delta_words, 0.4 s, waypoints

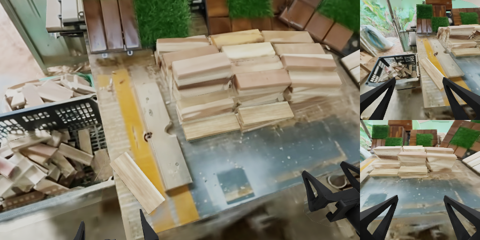R 384 486 137, -22 38 90, 97 -1 24, 99. L -63 483 30, -20 38 90, 98 2 21, 99. Camera 583, 11 89 45, 99 -12 0

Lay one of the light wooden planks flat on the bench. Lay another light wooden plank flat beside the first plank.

R left 16 down 1 away 8 tipnear 2 ccw 4 tipright 3 L right 2 down 2 away 8 tipnear 2 cw 8 tipleft 4
